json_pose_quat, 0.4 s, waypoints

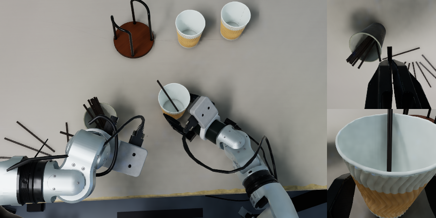R 379 -44 40, 60 76 -26, 78 -62 0, 62. L 247 101 189, 27 1 -96, -91 33 -25, 3. Camera 65 -18 939, 32 0 -95, 1 -100 0
{"right": {"position": [0.379, -0.044, 0.040], "rotation": [0.267, -0.713, -0.345, -0.549], "gripper": 0.062}, "left": {"position": [0.247, 0.101, 0.189], "rotation": [0.115, -0.572, 0.809, -0.073], "gripper": 0.003}}

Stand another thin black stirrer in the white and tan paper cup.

{"right": {"position": [0.379, -0.044, 0.039], "rotation": [0.273, -0.712, -0.344, -0.548], "gripper": 0.059}, "left": {"position": [0.283, 0.043, 0.232], "rotation": [0.057, -0.608, 0.761, -0.220], "gripper": 0.000}}
